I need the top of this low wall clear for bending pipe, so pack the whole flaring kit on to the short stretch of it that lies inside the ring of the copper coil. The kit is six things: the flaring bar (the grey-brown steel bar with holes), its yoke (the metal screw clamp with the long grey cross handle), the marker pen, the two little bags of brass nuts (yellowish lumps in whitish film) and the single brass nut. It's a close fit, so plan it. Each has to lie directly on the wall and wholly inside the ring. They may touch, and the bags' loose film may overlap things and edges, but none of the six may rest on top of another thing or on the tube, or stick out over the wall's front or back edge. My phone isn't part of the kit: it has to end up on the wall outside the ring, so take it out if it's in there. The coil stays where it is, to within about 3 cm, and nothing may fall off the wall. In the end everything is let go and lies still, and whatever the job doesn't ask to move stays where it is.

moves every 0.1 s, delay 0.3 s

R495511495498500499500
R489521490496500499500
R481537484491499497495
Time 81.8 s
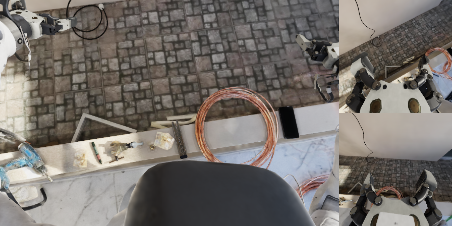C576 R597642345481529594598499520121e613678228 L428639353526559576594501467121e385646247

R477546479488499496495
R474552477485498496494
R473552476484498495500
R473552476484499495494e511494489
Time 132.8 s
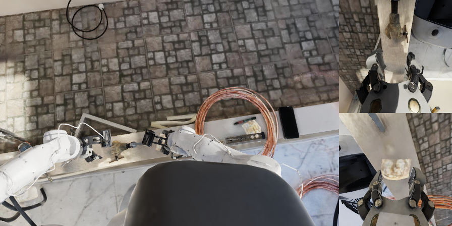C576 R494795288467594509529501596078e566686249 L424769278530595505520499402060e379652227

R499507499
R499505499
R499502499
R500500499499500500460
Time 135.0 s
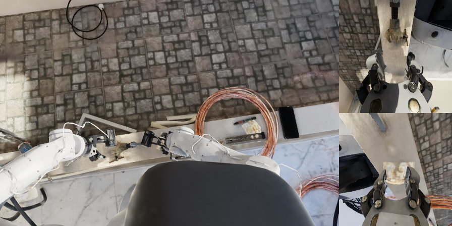C576 R494791288468594510533501594052e571686248 L431771280529596505520499402060e382656229

R543456511501520501490 L515501504
R544458511501521501490 L505500502
R547464512500522501490e541492481
R551469513500523501490e538493478
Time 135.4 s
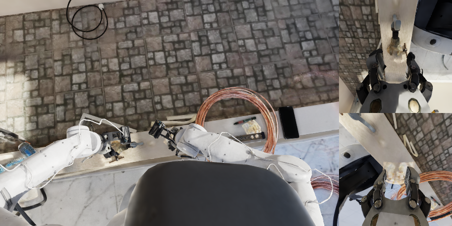C576 R506774291471594517554501584052e587682247 L442772282530595505519499402060e385661232

R555479512500524501490
R557486512500523501490
R558499513500523500490
R558508513500522500490
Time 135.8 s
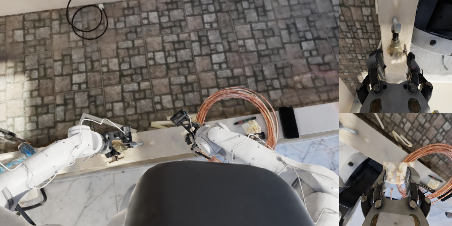C576 R526761296478594526579501562052e604679240 L443772282530595505519499402060e386661232

R556520511500521500490
R556528512500520500490
R551537509499516500490
R548541509499513499490
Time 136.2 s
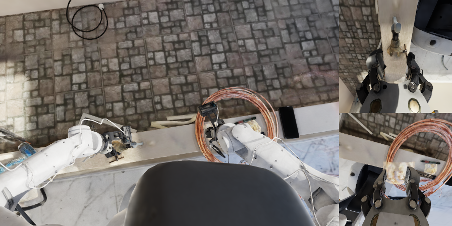C576 R549761300487594532594502534052e613676232 L443772282530595505520499402060e386661232

R543543507499508499490
R539543507e490512495
R532537506e488512497
R526532504
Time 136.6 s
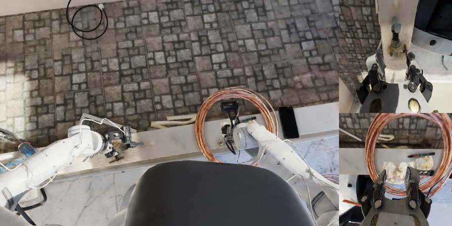C576 R570777305494594534599502513052e613678227 L443772282530595505520499402060e386661232

R513524503
R505518501
R499509501
R500503500
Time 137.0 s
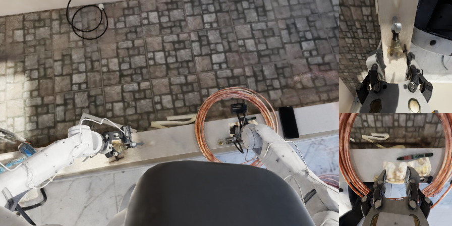C576 R580789306495594533599501512052e610682227 L443772282530595505520499402060e386661232

hold
hold
hold
R500504502 L502511501
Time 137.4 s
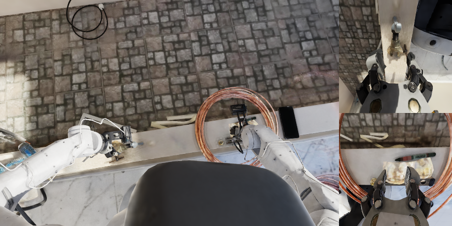C576 R581792306495594533599501512052e607683228 L443772282530595505520499402060e387663233

R500507502 L505522501500499500500
R499508502 L508531500
R499506502 L508532499
R500505502 L507528499
R500503502 L504519498
R500503502 L504515498
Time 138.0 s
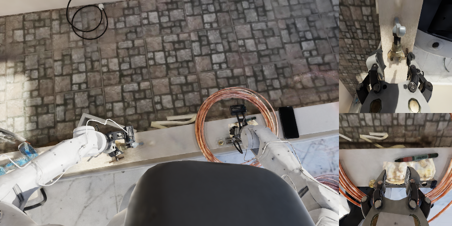C576 R580795306495594533599501512052e606684228 L446782284530595506521500402060e391667234

R499502502 L503514499
R499502501 L504513499
R499501501 L503511499
R500501501 L503508499
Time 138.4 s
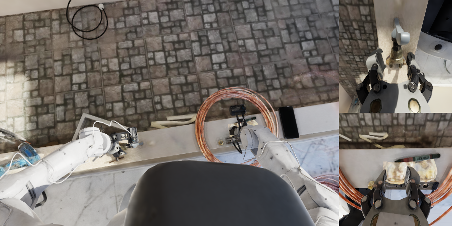C576 R581797306495594533599501512052e605685229 L447788284530595506521499402060e395672236

L502506500
R500502501 L501506500
R499502502 L502507500
R499502501 L502507500
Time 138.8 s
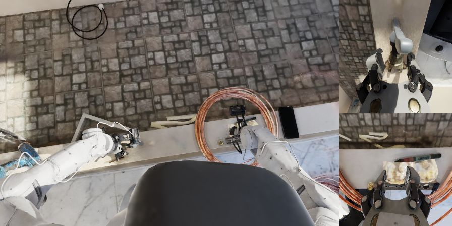C576 R581797306495594533599501512052e604685229 L448792284530595505521499402060e398674236

R499501502 L502504500
hold
R500499501501500500514 L500501499500500500460
R500499501501500500514 L500501499500500500460
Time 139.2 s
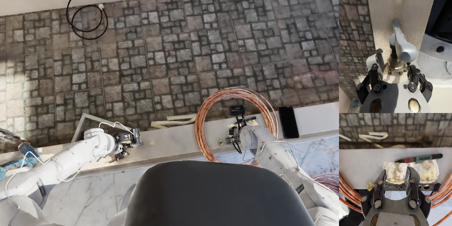C576 R581798306495594533599501512052e604685229 L449794284530595505521499402060e400675237

R500500501500500500511 L500500499500500500460
L500500499500500500460
L500500499500500500460
L501500499500500499460
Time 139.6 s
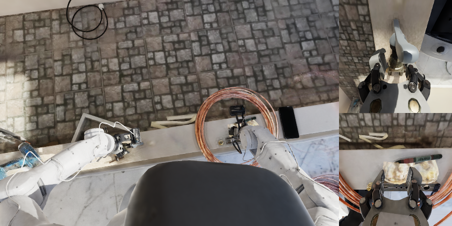C576 R581798306495594534599501512064e604685229 L449794284530595506521499402046e400676237

hold
hold
hold
hold
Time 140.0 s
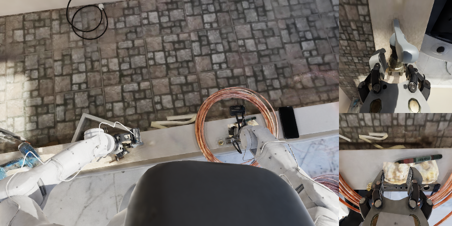C576 R581798306495594534599501512064e603685229 L449794284530595506521499402046e400676237

hold
R502491497 L501492499
R504483494 L501483499
R506479492499491500500 L506467503
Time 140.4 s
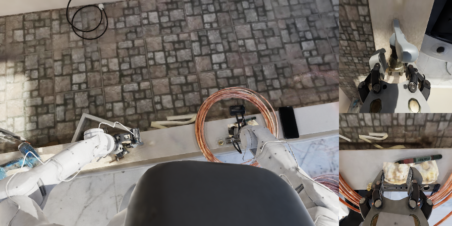C576 R581798307495594534599501512064e604685229 L449794284530595506521499402046e399675237

R506478491497483500500 L511455505
R508478493497478498500 L529456509501496499490
R507479496497477498500 L543463513502491499490
R506481495497477498500 L556472514502489498490
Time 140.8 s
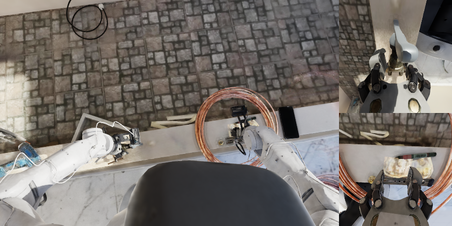C576 R582791303491595530597502524064e610681227 L450784282530595504521498402046e396673236

R507481496497476497500 L559480513501488499490
R506482496497476497500 L559490512500488499490
R506482497498477497500 L560496513501487498490
R506483497498477496500 L557504513501487499490
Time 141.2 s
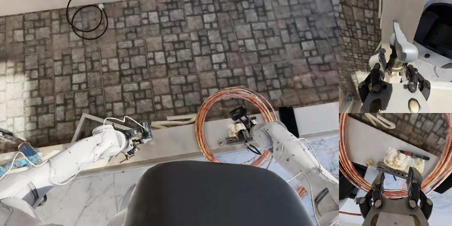C576 R584783300484597520583502556064e617674228 L468774286527596510537499407046e399675237

R505483497498476496500 L555509512500488499490
R503483498498476496500 L553514511500489499490
R504483498498477496500 L551517512501489500490
R502483499499477496500 L542521510501494500490
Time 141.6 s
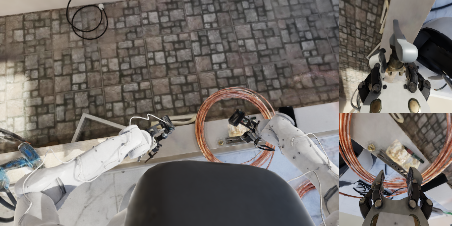C576 R587777297483598510559501581064e620669230 L491776289526595515554499416046e415684240

R502482499500476496500 L535523508
R498482501500476497500 L518523507
R496483503500477496500 L508522505
R491484506500477496500 L502516504
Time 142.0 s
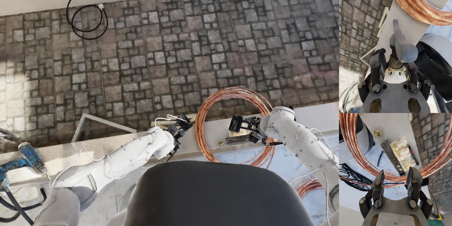C576 R588770296487599502527501596064e621665233 L509785291525595518562499421046e433689242

R487485506501476497500 L501509503
R484486508501476497500 L503505504
R484488508501477497500e495481524 L503505504
R483491510502479497500 L503502503
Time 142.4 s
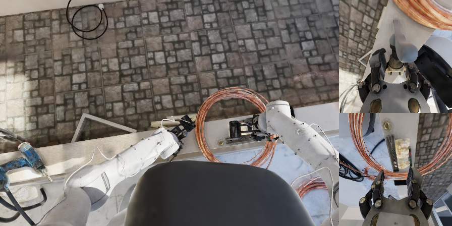C576 R587764297494600499493501600064e621662237 L510793291524595518562499422046e441689243

R487492510502481496500 L502499503
R487494507501486498500 L501499502500499500515
R490495506501489499500 L501499502500499500515
R495498503500494499500 L501499502500500500514
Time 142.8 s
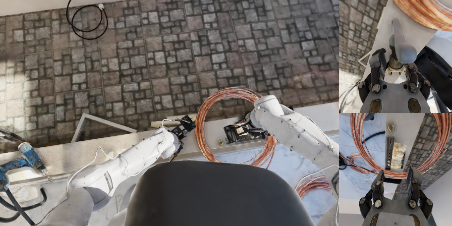C576 R582761301499600499464501593064e619657244 L510794292525595518562499421046e442689243

R497499500e498494505
hold
hold
hold
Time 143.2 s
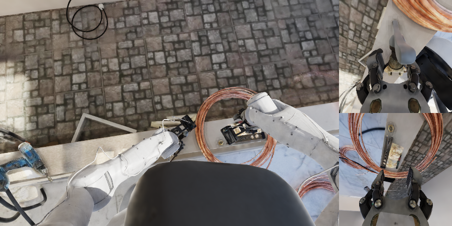C576 R579759302501600499455501589064e617653248 L511794292525595518562499422060e443689243

hold
hold
hold
L498491501
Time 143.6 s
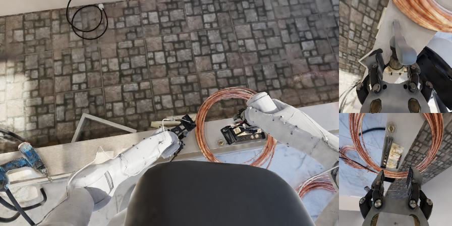C576 R579759302501600499455501589064e617653249 L511794293525595518562499422060e441689243

L496482502
R491498498 L490467504
R483496496e495490510 L485456504
R470494494e491488515 L473456500
R467491494 L464461495
R458490492 L452471490
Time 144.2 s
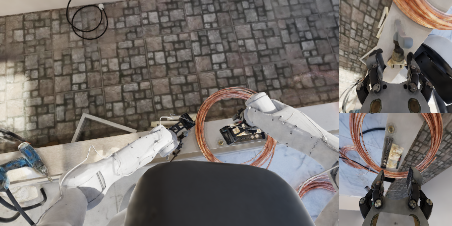C576 R575759301500600499456501590064e615652250 L507782293524596517562499422060e432688243

R454490490 L450477487
R452491490501497500500e478493520 L446484486
R453492490501495499500e473491522 L446486486
R456494492502494498500 L445491487
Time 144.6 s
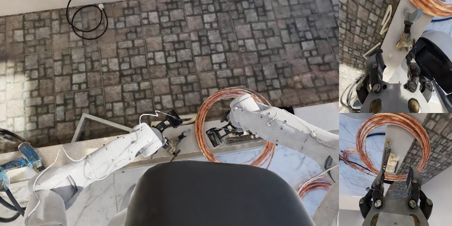C576 R563756299501600499456501590064e611650255 L492771291525595518562499422060e415684240

R454497492502494498500 L444495487
R453503489501494498500 L443500486
R453507489501494498500 L443502486
R456514490501494498500e458509512 L443505486
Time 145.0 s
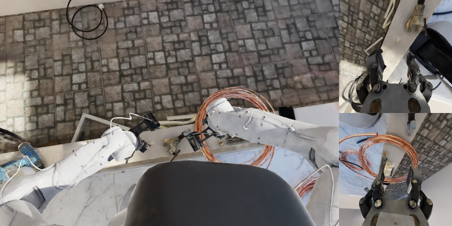C576 R541753296503600502450500586064e599650264 L467766287525595518562499421060e396673232

R457519490501495498500e456511509 L444506486
R464524491501495498500 L449507487
R468528492501496499500 L454506488
R475527493 L465505491
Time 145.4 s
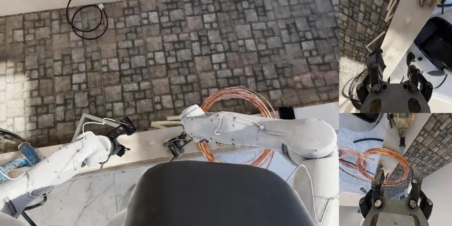C576 R525756293506600504444500583064e585653269 L448766283526595519562499421060e385664226

R479525493 L471504493
R484520496 L485502496
R487516496e479506497 L493501498
R493509498e487501499
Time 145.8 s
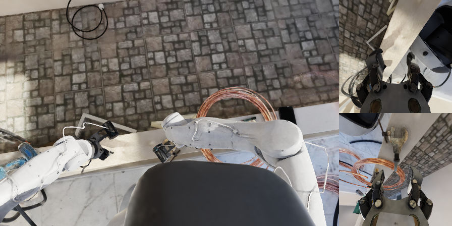C576 R512767291507600505440500580064e571660269 L431769280525595518562499421060e380656223

R499503500
R501501502
hold
hold
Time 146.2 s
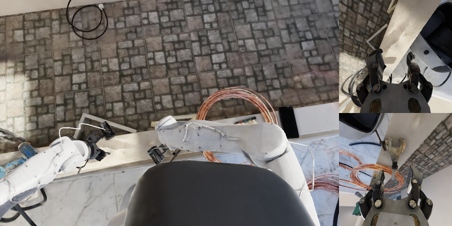C576 R508771290507600505440500580064e565662268 L430769280525595518562499422060e380655222

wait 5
R502512499
R503523499
R504532499
R503532500
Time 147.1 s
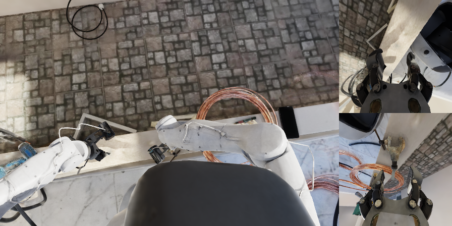C576 R509772291506600505440500580064e564663268 L429769280525595518562499422060e380655222

R504528500
R503520499
R502516500
R501514500
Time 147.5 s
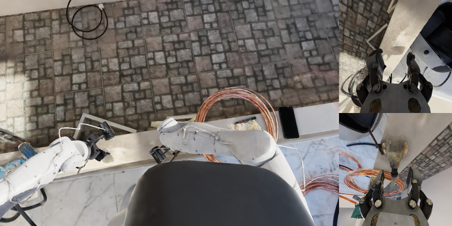C576 R510784291506600505440500580064e560668264 L429769280525595518562499422060e380655222

R501512500
R501510500
R501509500
R501507500
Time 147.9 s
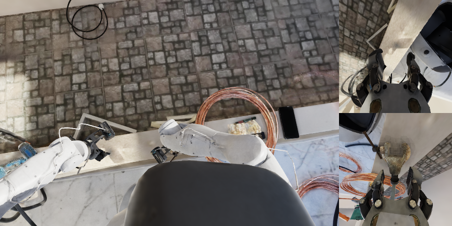C576 R510790291507600505440500580064e557672262 L429769280525595518562499422060e380655222

R501506499
R501507500
R501508500
R501505500
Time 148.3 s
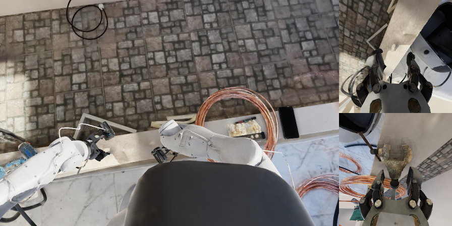C576 R511793291507600505440500580064e554674260 L429769280525595518562499422060e380655222

hold
R500500500500500499460
R500500499500500499460
R500500499500500500460
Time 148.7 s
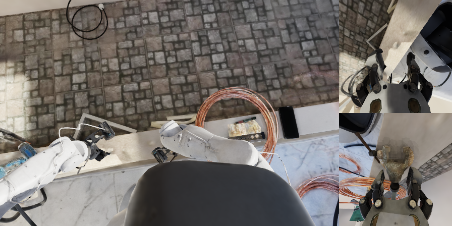C576 R511795291507600505440500580064e553675259 L429769280525595518562499422060e380655222

R500500499500500500460
R500500499500500500460
R500500500500500500460
hold
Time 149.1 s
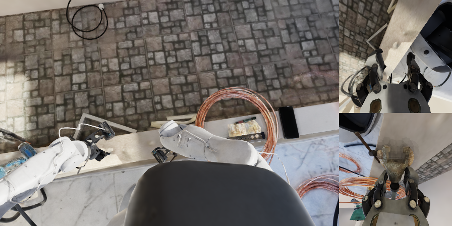C576 R511795291507600505440500580046e552675259 L429769280525595518562499422060e380655222

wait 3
R500490499
R501481499
R501463504
R503450507
R510443510501502501490
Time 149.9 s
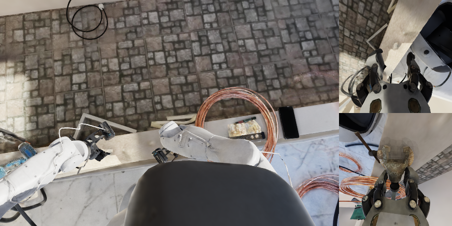C576 R512793290508600504440501580046e555673260 L429769280525595518562499422060e380655222

R516442512501503501490
R523444516501504501490
R527446517501504501490
R535455520502505501490
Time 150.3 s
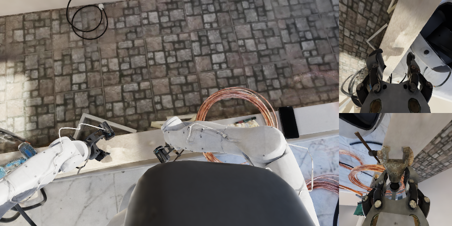C576 R517773291509600504442502582046e570662268 L429769280525595518562499422060e380655222

R541462521502505501490
R549476523501505500490
R551485524501505500490
R550505523501506500490
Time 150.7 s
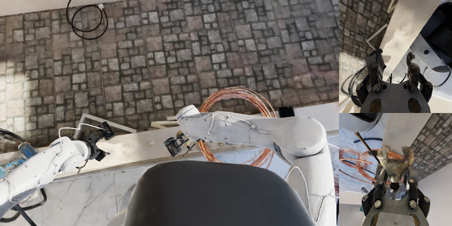C576 R529757295508600503447501585046e584651270 L429769280525595518562499422060e380655222

R547519521501506500490
R540536516500506500490e504511495
R533545513500506500490e494517498
R525547510500505499490
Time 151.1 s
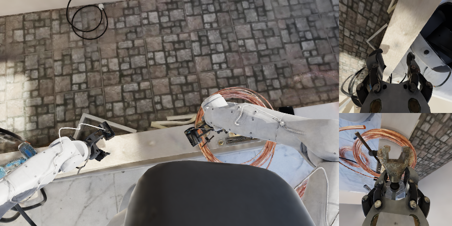C576 R551757304508600504454500589046e596648266 L429769280525595518562499422060e380655222

R521547509500504499490
R511541505501503500490
R505535502501503500490
R500524501
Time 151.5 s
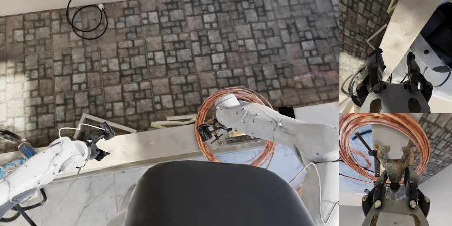C576 R562776308508600503460501592046e594656265 L429769280525595518562499422060e380655222

R500516502
R501507503
R500501503
R499499503
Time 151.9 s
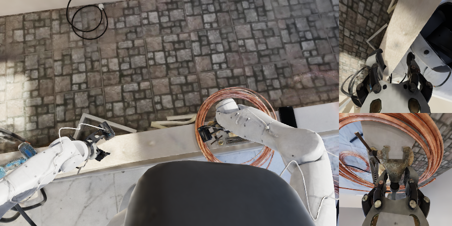C576 R563787308508600503462501592046e588663264 L429769280525595518562499422060e380655222

R499498503
R499498503
R499498503
R499498503
R499498503
R499498503
R499498503
R500498503
R500499502
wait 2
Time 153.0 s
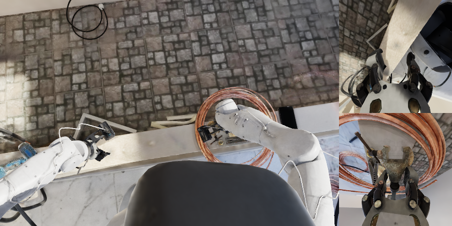C576 R563787308508600503462500593046e587664263 L429769280525595518562499422060e380655222

R500506501
R500510502
R500511500
R501510499
R501509499
